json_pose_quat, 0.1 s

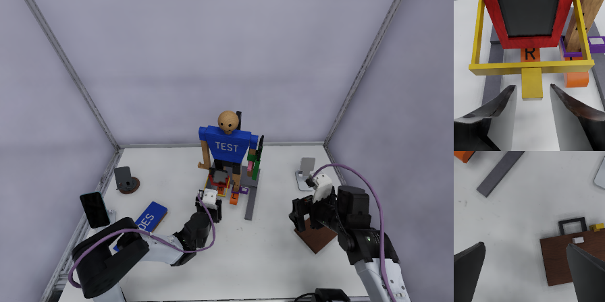R 250 -270 212, 76 31 -57, 37 -93 0, 89. L 351 24 112, 96 -26 -12, -26 -97 0, 35. Camera -79 -18 836, 69 -1 -72, -2 -100 0
{"right": {"position": [0.250, -0.270, 0.212], "rotation": [0.089, -0.870, -0.166, -0.456], "gripper": 0.089}, "left": {"position": [0.351, 0.024, 0.112], "rotation": [0.089, 0.741, -0.097, 0.659], "gripper": 0.035}}

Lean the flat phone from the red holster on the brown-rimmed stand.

{"right": {"position": [0.251, -0.263, 0.211], "rotation": [0.082, -0.855, -0.189, -0.476], "gripper": 0.049}, "left": {"position": [0.329, 0.032, 0.118], "rotation": [0.088, 0.741, -0.092, 0.660]}}
